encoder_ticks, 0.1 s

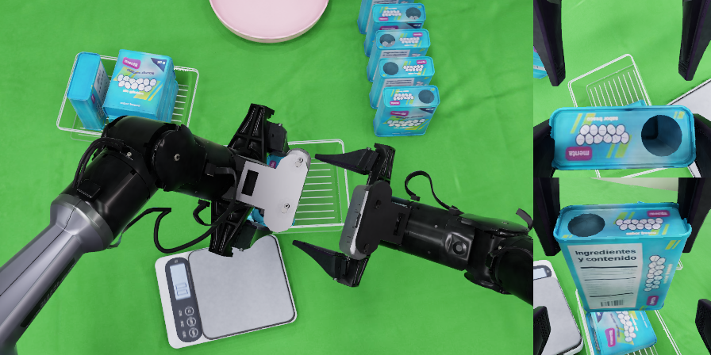R joints 26 86 -33 -57 -36 12, 290 -50 200, 47 78 -41, 87 -34 36, 99. L joints -35 98 -80 -25 53 91, 296 -5 228, 13 -53 -84, -86 35 -36, 81. Camera 12 29 948, 38 -3 -92, -8 -100 0
2342,3022,1678,1398,1644,2189,99,1655,3166,1142,1766,2653,3081,81

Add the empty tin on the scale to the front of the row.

2351,3043,1669,1425,1639,2167,100,1655,3166,1142,1766,2653,3081,75
